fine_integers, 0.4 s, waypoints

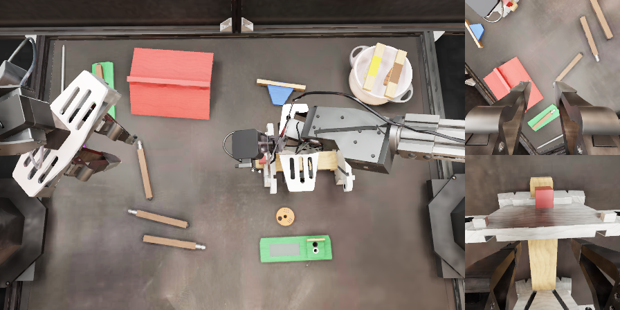R 134 -106 42, 1 2 -100, 100 3 1, 55. L 110 160 242, 11 -29 -95, -75 61 -27, 25. Camera 4 -1 705, 20 1 -98, -1 -100 -1
13428,-10635,4176,-21806,-22465,-356,5497,10977,15958,24232,12945,-27970,4828,2501

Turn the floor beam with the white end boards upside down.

13146,-11203,2279,-21889,-22556,24,5640,10978,15954,24238,12958,-27960,4836,2638
